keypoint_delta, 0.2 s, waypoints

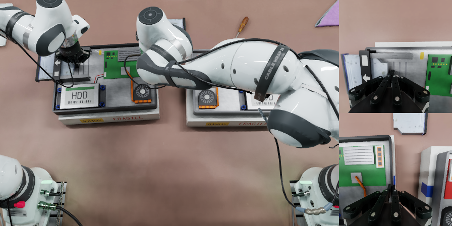R -63 943 517, -1 100 1, 100 1 6, 8. L -378 947 568, -8 100 -2, 99 8 7, 1. Camera 1042, 0 94 35, 100 0 0

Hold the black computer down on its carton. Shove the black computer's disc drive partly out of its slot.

R514501501512500497496500496 L487495494498499502507500503
